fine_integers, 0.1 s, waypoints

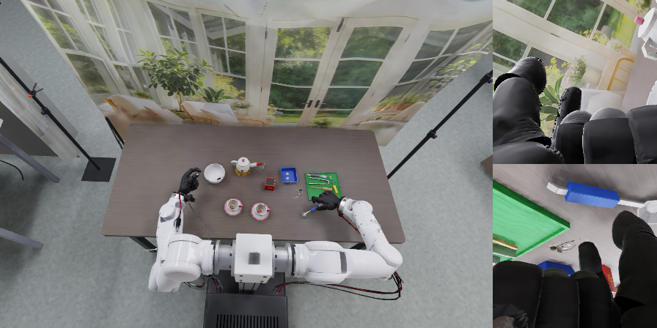R 370 -349 53, -26 65 -72, -93 -37 0, 26, tips 10 -123 195, 13 -163 191, -3 -123 118, 10 -123 107, 24 -121 99. L 472 270 191, 47 -62 63, 77 -7 -64, 28, tips -22 121 197, -21 159 195, -28 122 116, -12 121 111, 6 120 103. Camera -155 36 1408, 49 -1 -87, 2 -100 2
36950,-34889,5262,-21301,14500,8682,2570,1048,-12333,19523,1331,-16278,19094,-256,-12300,11849,998,-12337,10745,2356,-12051,9924,47232,27024,19063,-252,10245,-17440,2781,-2239,12077,19708,-2080,15857,19505,-2752,12239,11644,-1187,12063,11131,611,11959,10338

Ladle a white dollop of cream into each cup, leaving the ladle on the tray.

36541,-34499,4862,-21282,14456,8726,2789,1067,-12349,19514,1342,-16256,19081,-256,-12300,11848,998,-12338,10745,2356,-12052,9924,47260,26950,19125,-275,10240,-17442,2996,-2129,12148,19678,-2009,15729,19444,-2752,12239,11644,-1187,12064,11131,615,11956,10344
